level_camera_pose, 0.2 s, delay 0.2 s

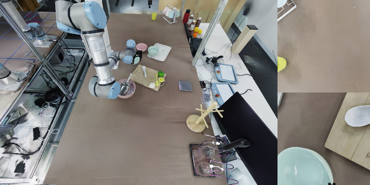R -56 935 1043, 2 95 31, -6 31 -95, 3. L 163 738 1928, 11 99 3, -25 6 -97, 88. Camera 1009, 1 82 57, 100 -1 0
R486734511502595531494531405003 L541684732511599503475506403088

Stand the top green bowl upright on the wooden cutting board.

R486736511502595531494531405000
